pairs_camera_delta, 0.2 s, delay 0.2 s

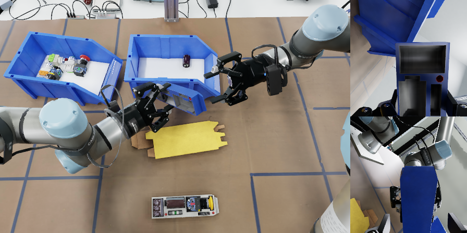R 92 -73 636, -93 37 -6, -29 -80 -53, 76. L -13 -62 669, 76 -53 39, -28 -80 -53, 61. Camera 771, 0 -44 -90

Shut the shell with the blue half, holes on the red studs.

R: position x=-22 y=+10 z=-6 rotation rx=-0.1 ry=+0.6 rz=+0.4 grip=+10 | L: position x=+0 y=+0 z=+0 rotation rx=-0.1 ry=+0.0 rz=-0.1 grip=-19
